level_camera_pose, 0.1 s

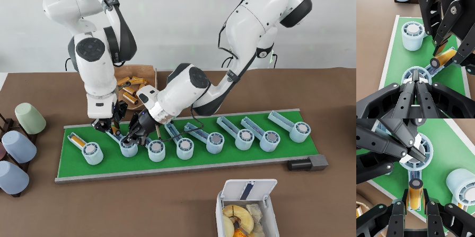R -204 779 530, 0 100 0, -67 0 -74, 26. L -155 783 484, -65 75 -12, -18 1 98, 0. Camera 880, 2 80 59, 100 -2 0
R449695382500600500433500426026 L461696371435575488482501598000

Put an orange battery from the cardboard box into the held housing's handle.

R449696383500600500433500426036 L462698372436576488482500598000
